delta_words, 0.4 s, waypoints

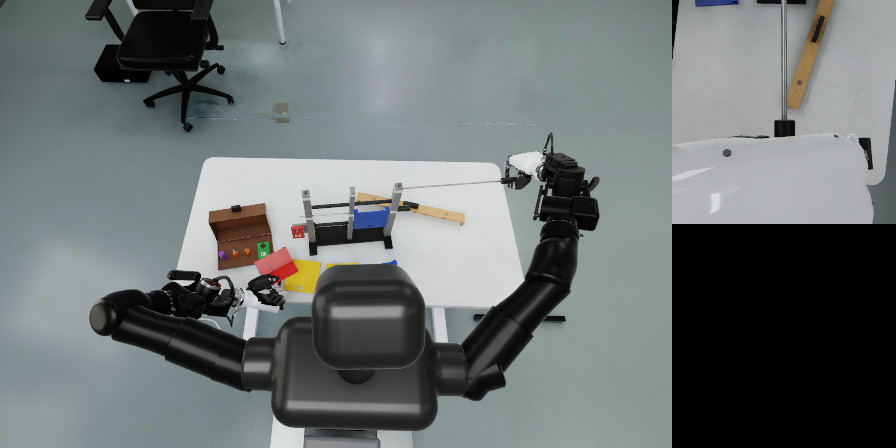R 503 891 616, -33 94 1, -8 -4 100, 17, tips -54 118 196, -56 174 188, -64 128 153, -84 130 144, -104 131 134. L -182 1086 386, 33 37 87, 29 84 -46, 2, tips 38 135 189, 46 172 196, 56 130 159, 76 134 150, 96 137 141. Camera 1190, -1 88 47, 100 1 0

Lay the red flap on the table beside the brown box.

R right 0 close 17t500500500i500500500 L left 69 down 48 near 27 tipnear 10 ccw 10 tipright 4 close 2t500500500i500500500
